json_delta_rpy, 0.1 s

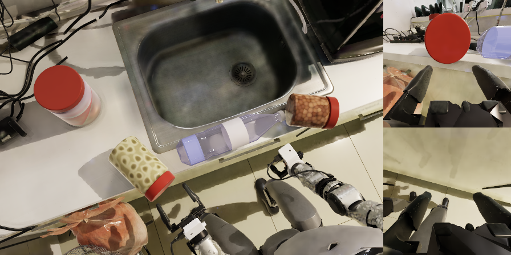R 239 -173 -290, 53 -1 -85, 5 -100 4, 78. L 309 232 6, 100 8 4, 8 -100 1, 78. Camera 271 193 841, 21 -12 -97, -51 -86 0

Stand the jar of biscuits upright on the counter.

{"left": {"position": {"x": 7.0, "y": 1.4, "z": 2.1}, "rotation": {"roll": 0.3, "pitch": -0.2, "yaw": 1.1}}}
